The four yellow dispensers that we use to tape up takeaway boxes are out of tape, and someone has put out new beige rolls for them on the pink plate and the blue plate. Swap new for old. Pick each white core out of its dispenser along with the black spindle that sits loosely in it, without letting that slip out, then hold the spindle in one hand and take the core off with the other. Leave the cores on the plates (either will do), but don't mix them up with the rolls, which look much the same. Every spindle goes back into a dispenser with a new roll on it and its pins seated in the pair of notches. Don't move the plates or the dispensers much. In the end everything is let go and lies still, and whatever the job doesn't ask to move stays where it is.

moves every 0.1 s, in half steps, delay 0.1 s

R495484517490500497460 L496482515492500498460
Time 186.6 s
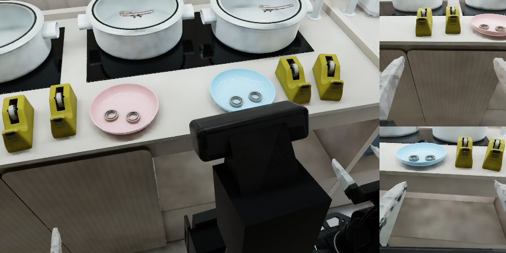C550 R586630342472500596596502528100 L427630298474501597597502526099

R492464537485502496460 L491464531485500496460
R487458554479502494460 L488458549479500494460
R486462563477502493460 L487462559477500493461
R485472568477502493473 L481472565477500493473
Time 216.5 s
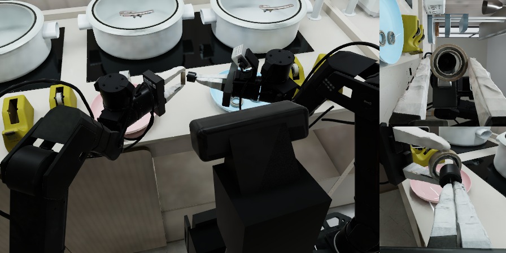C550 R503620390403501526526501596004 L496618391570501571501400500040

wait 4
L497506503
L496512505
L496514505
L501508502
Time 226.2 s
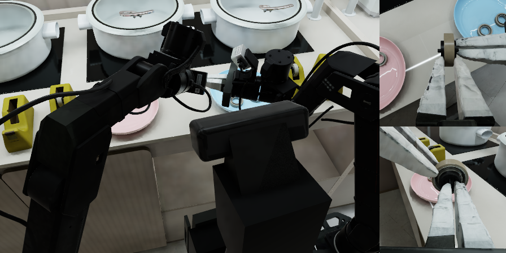C550 R503620390403501526526501597015 L500617387520562576597500474010

hold
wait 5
R504500499 L477502500500496500491
R509500498 L452504499498494499491
R511500497 L431506501498492499491
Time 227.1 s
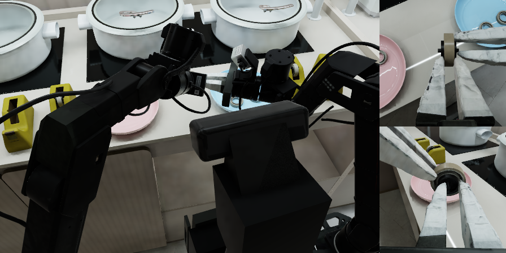C550 R503619390403500526526501597016 L498619386519563575597500475010

R513502498 L422496503501490498491
R514504496 L423496501500490500491
R513502498 L423500499500490500491
R511502497 L423500499500490500491
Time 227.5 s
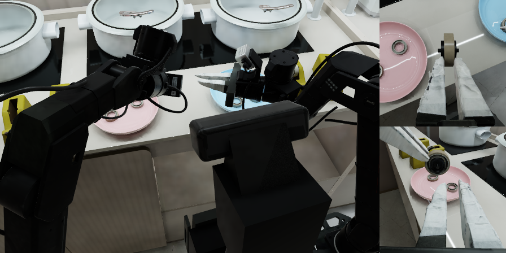C550 R505619389403500526526501597016 L484620386515565575598499481010

R511502497 L423502499500492500491
R511502497 L425500501500492500491
R511502497 L423500501498490499491
R511502497 L423500501498490499491
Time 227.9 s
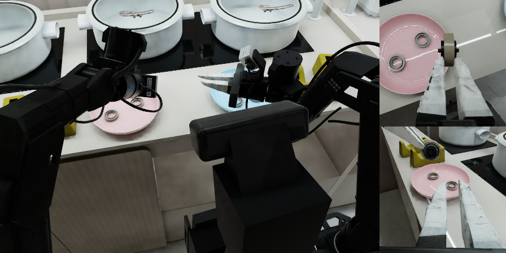C550 R507619389403500526526501597016 L470621386510566575599499487010

R509502496 L423502499499490502491
R509502498 L423502499499490502491
R507500498 L425502500500490500491
R507502498 L425502501500490500491
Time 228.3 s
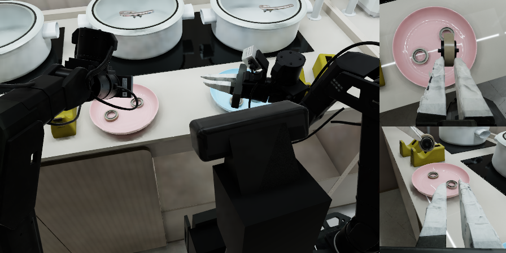C550 R508619388403500526526500597016 L454623386505567574600499495010

R507502498 L423502499500490500491
R507502498 L423502499498490499491
R509502498 L423502499498490501491
R507500498 L425504501499492502491
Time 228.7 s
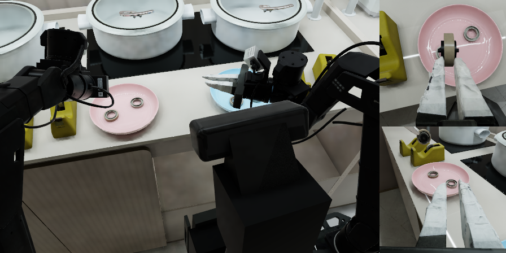C550 R509619388403500526526500597016 L442624386501568573600498500010

R506502500 L425506500498492501491
R505502497 L423508499498490499491
R507502498 L423508499498490499491
R507502498 L423506499498490501491
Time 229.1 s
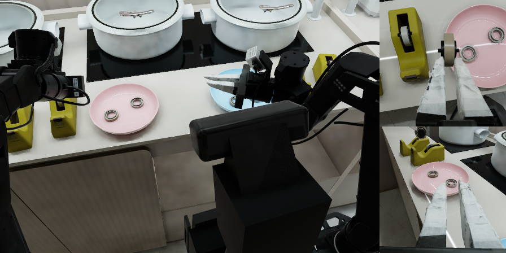C550 R510619388403500526526500597016 L428624385497569573600498506010

R504500499 L423508501498490501491
R504502499 L423508501498490501491
R504502499 L423508501496490501491
R505502497 L425508500496490499491
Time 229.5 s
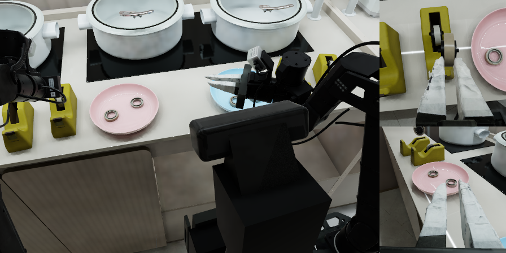C550 R511619388403500526526500597016 L414625385492570571599499512010

R505502497 L425508501498490499491
R504502499 L423510499498490501491
R504502499 L423508499498492501491
L423510499498492501491
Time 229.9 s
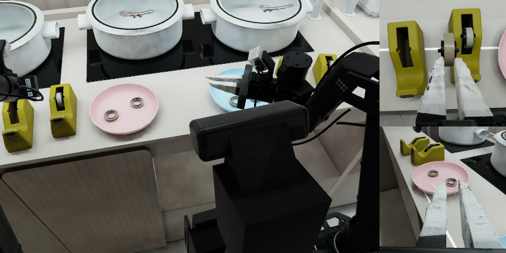C550 R511619388403500526526500597016 L400627385488571569598499519010

L425510500498490499491
L452508501498494499491
L460512501498496501491
L465516500498496501491
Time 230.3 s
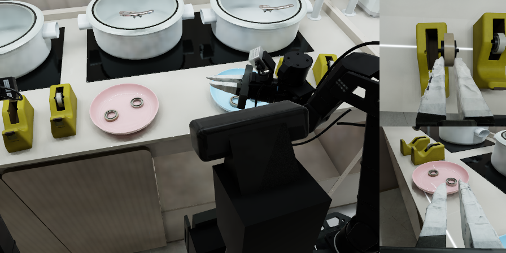C550 R512619388403500526526501597016 L388628385484572567597499524010

L465516500498494499491
L469516499
L484516499
L492516500499498502491
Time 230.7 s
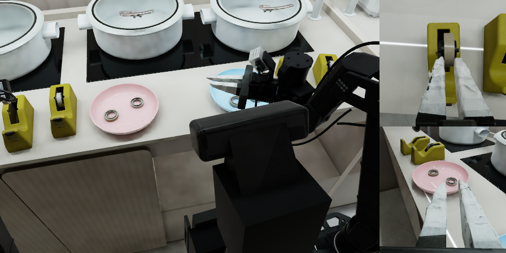C550 R512620387403500526526501597016 L383631385482573566596499526010

L496518501
L496516501500498500491
L498516499
L498516499
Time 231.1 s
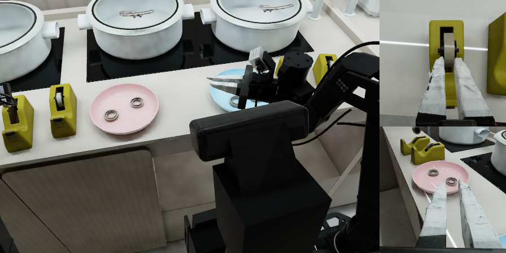C550 R512620387403500526526501597016 L382634385482573566596499527010

L498512499500498500491
L498504501
hold
hold
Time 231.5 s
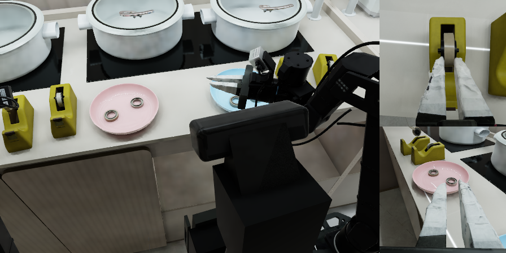C550 R512620387403500526526501597016 L382636385481573565596499528010

hold
L500504500
L502506501
L502510501
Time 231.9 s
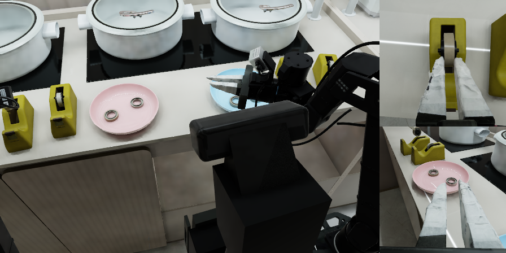C550 R512620387403500526526501597016 L382636385481573566596499528010

L501512502
L502514501
L502514501
L500508500
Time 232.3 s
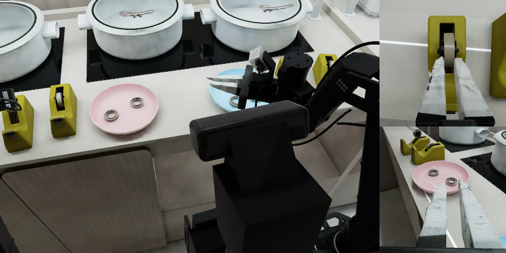C550 R512620387403500526526501597016 L382638385481573566596499528010

hold
hold
hold
L498500499
L496500499
L497500497
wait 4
L498502499
hold
hold
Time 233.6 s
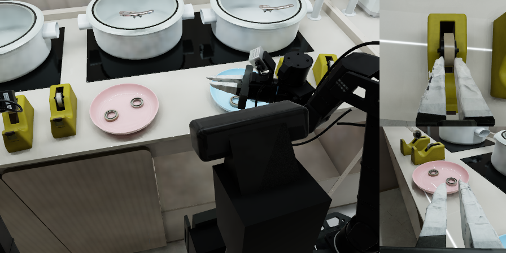C550 R512620387403500526526501597016 L382639385481573566596499528010

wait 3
L500506500
L500512500
L500514500
L502516501
